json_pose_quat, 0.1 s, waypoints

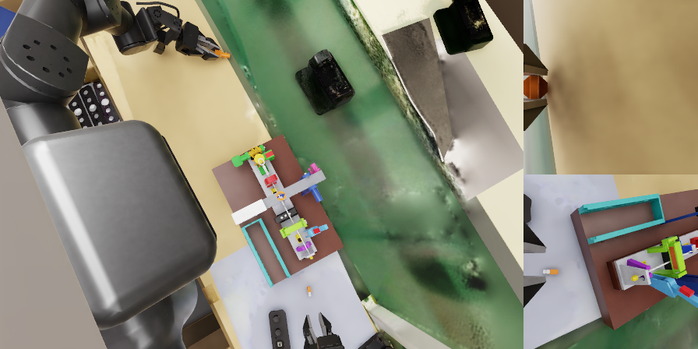R 202 -326 145, 21 55 -81, 94 -34 1, 24. L 332 520 24, 64 -43 -64, 56 83 1, 23. Camera 192 -67 973, 8 16 -98, 88 -48 0
{"right": {"position": [0.202, -0.326, 0.145], "rotation": [0.172, -0.776, -0.550, -0.255], "gripper": 0.024}, "left": {"position": [0.332, 0.520, 0.024], "rotation": [0.406, 0.269, 0.865, -0.122], "gripper": 0.023}}

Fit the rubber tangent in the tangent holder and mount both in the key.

{"right": {"position": [0.211, -0.309, 0.115], "rotation": [0.151, -0.711, -0.633, -0.268], "gripper": 0.025}, "left": {"position": [0.331, 0.519, 0.023], "gripper": 0.011}}
